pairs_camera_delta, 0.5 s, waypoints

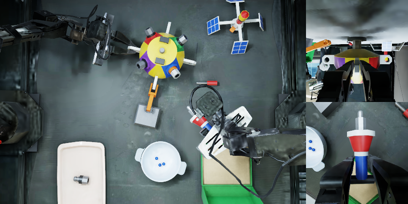R 151 70 768, -26 -8 96, 76 -64 15, 22. L -62 -162 860, 93 25 26, 24 -97 7, 8. Camera 907, -1 -8 -100

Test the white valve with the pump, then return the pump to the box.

R: position x=+71 y=+93 z=+32 rotation rx=+14.8 ry=-13.4 rz=-34.8 grip=-22 | L: position x=-1 y=-2 z=+0 rotation rx=+0.2 ry=+0.0 rz=+0.0 grip=-8
